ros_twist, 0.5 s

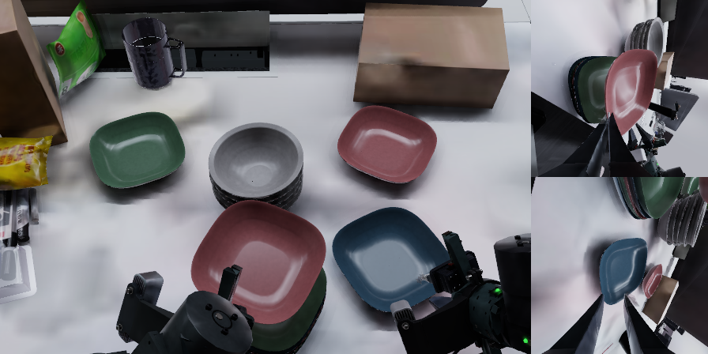R 301 -207 73, 59 30 -75, 67 33 67, 30. L 254 32 122, 67 -33 -66, 58 -33 75, 3. Camera 7 0 708, 60 0 -80, -3 -100 -2

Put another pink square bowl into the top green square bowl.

right_twist: {linear: {x: -0.008, y: -0.006, z: -0.031}, angular: {x: 0.00, y: -0.01, z: 0.00}}
right_gripper: {position: 0.030}
left_twist: {linear: {x: -0.004, y: -0.007, z: -0.023}, angular: {x: 0.00, y: 0.00, z: 0.00}}
left_gripper: {position: 0.000}
